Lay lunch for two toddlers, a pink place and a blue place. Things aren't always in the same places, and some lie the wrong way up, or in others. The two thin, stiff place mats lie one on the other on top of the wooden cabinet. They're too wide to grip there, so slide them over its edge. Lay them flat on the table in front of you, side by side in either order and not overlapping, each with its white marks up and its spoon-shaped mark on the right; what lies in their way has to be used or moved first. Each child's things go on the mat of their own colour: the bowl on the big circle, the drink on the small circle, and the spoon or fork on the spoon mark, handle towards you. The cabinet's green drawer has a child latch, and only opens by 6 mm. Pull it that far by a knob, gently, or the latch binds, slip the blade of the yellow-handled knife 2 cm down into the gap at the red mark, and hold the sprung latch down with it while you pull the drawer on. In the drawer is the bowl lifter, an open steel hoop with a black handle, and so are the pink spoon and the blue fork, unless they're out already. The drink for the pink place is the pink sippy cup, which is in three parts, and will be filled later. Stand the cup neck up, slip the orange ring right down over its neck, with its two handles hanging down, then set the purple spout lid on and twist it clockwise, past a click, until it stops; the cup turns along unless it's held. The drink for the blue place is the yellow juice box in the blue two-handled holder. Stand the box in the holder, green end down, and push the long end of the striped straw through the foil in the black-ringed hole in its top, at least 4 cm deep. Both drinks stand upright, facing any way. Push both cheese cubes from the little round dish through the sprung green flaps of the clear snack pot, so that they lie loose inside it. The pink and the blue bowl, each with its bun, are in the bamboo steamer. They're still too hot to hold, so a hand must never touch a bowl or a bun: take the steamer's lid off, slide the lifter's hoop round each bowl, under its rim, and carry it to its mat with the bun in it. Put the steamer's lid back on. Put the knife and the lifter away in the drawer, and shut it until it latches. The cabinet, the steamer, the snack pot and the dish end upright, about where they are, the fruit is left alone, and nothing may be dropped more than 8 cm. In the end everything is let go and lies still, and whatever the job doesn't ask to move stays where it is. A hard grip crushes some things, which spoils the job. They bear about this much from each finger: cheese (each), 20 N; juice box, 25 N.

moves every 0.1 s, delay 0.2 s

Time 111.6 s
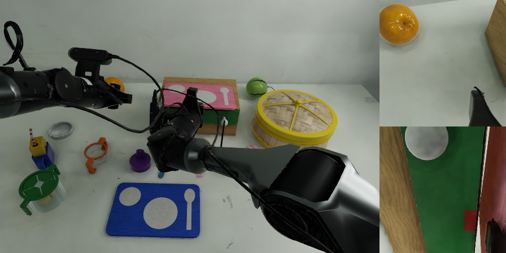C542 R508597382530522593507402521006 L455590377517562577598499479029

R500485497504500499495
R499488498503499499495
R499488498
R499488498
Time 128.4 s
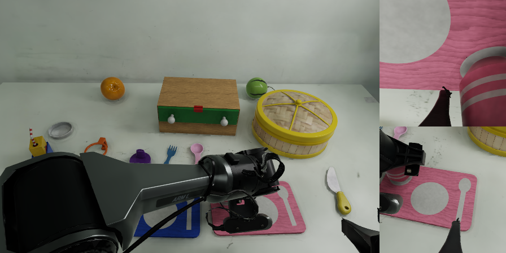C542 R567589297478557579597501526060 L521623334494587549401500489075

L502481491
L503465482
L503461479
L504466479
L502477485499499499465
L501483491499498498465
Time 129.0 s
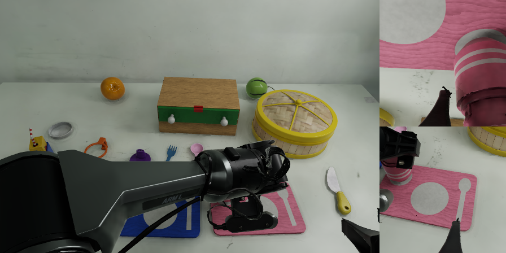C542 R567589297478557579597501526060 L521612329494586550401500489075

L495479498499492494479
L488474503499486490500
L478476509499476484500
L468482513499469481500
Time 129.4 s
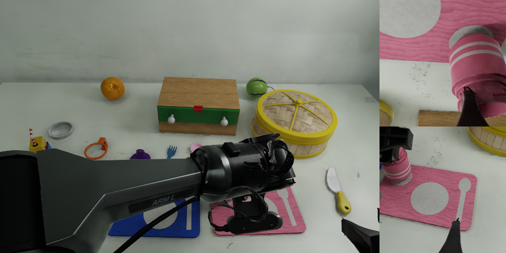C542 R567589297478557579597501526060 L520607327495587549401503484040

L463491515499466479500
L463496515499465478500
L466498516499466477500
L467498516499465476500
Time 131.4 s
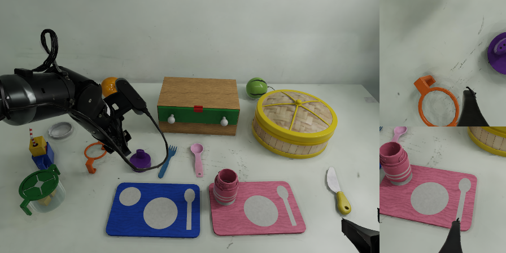C542 R567589297478557579597501526060 L457603353503589545572530437040

L468503520502466478500
L469507520502467478500
L476513517501474482500
L482516514501480486500
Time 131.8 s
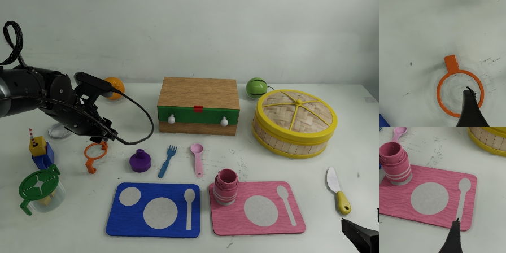C542 R567589297478557579597501526060 L445604358504588547595511470040

L491512510502488491500
L497506507502493495500
L500501505502497497500
L501499504501498498500
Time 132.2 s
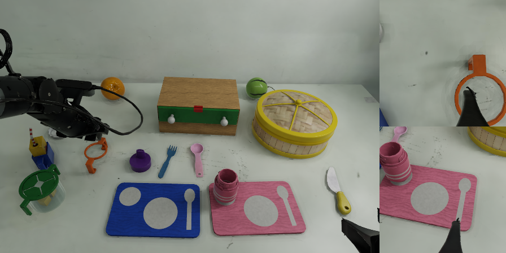C542 R567589297478557579597501526060 L440608360506588548599502485040

L501499504
L501499504
L501499504
L501498504
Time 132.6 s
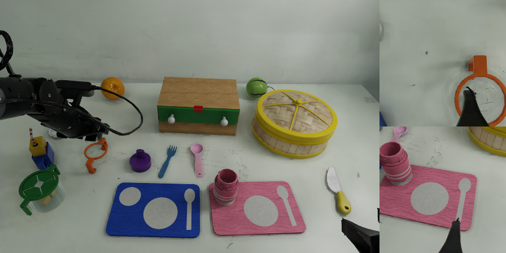C542 R567589297478557579597501526060 L440609360506588548599501486040

L500497503
L500497503
L500498502
L500498501
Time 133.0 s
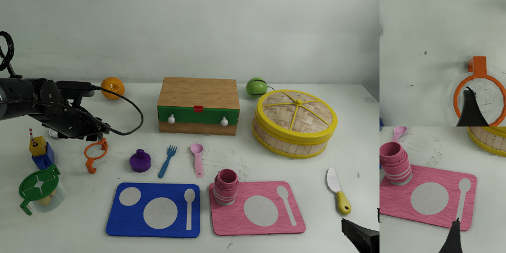C542 R567589297478557579597501526060 L441609361506587548599500487040

hold
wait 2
L501515510
L502530519501500500500
L503537522
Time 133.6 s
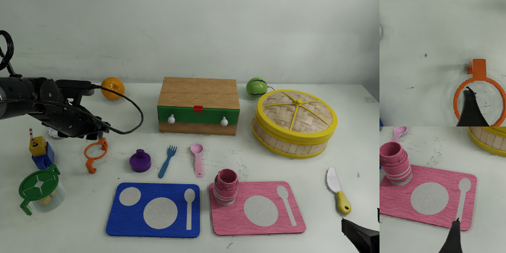C542 R567589297478557579597501526060 L441609362506587549599500488040

L503535520
L503526517
L503520515
L503512509
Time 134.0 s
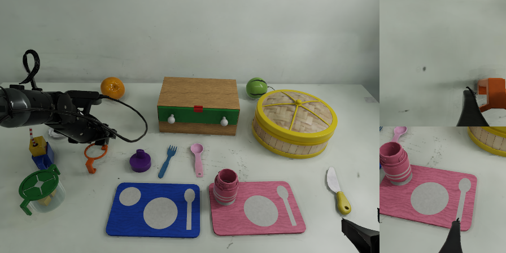C542 R567589297478557579597501526060 L441621369506587549599499489040

L503505504
L503501501
L503500500
L502501500
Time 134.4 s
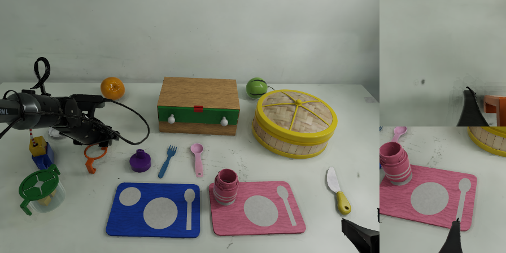C542 R567589297478557579597501526060 L441624371506587550599499490040

L502501500
L502501500
hold
L501500500500500500467
L500500500500500500467
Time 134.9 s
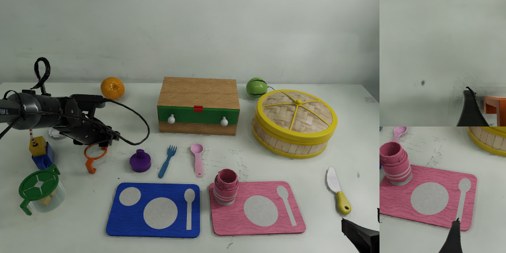C542 R567589297478557579597501526060 L441624371506587550599500489040

L500501498499500500482
L500501498499500500494
L500501498499500500494
L500501498499500500494
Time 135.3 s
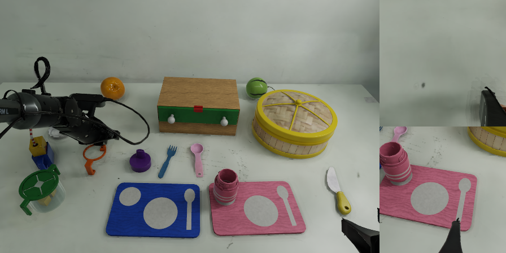C542 R567589297478557579597501526060 L441624371506586550599500489014

L500501498
L500501498
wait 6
L500480498500500500487
L500459498
L500434500
L500416505503500500490
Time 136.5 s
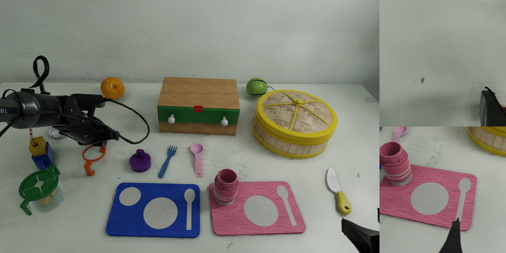C542 R567589297478557579597501526060 L441621369506588547599499489014

L499410504503500500490
L498411502
L505415497502501501490
L513418493503502501490
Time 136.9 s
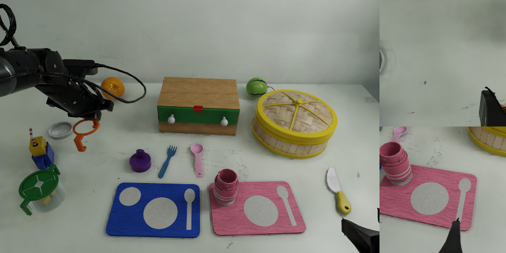C542 R567589297478557579597501526060 L442594371508588548599498488014

L536438486503506500490
L557456480504510499490
L572476477504513498490
L576486477504513498490
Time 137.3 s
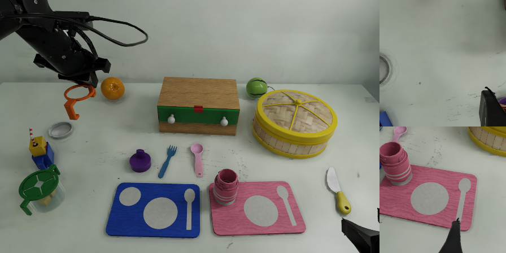C542 R567589297478557579597501526060 L452573367511587548598498481014

L576492477505513498490
L576495476505513498490
L577494477505514497490
L577493478506514496490
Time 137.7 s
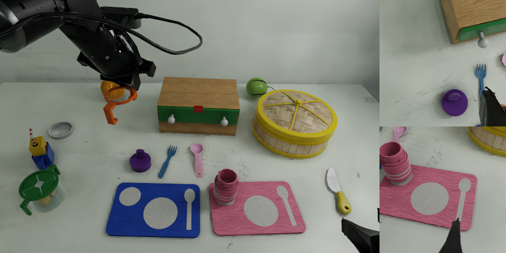C542 R567589297478557579597501526060 L478571358521586546594496465014

L578493479506513496490
L579493481506513496490
L579496481505513497490
L579500481505513497490
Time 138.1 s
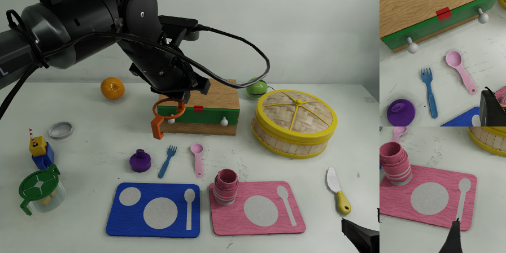C542 R567589297478557579597501526060 L504571348531585544586495449014

L564524484500511501490
L550545488496508505490
L528564496493504509490
L513573501491501512490
